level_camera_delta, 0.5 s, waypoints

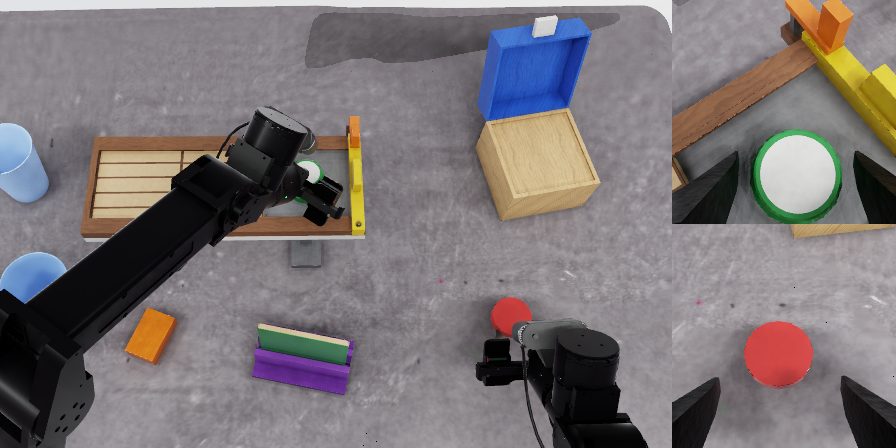R 285 852 249, -3 71 71, 100 -1 4, 73. L -11 803 457, 36 76 54, 83 0 -56, 66. Camera 928, 3 90 43, 100 -4 0

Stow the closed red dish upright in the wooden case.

R497522521500500500502 L500499500500500500501
